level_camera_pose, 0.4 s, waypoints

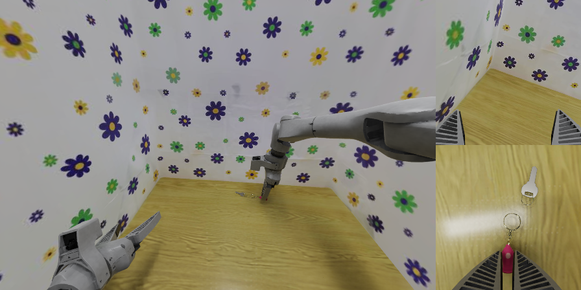R 223 551 575, -9 100 4, 23 -2 97, 14. L -240 425 334, 0 38 92, 95 -28 12, 119. Base. Camera 594, 0 44 90, 100 -1 0
R556638394491600504523498597014 L440606334500538592595472512119 B500500500

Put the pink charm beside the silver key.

R555639399489599506540499592011
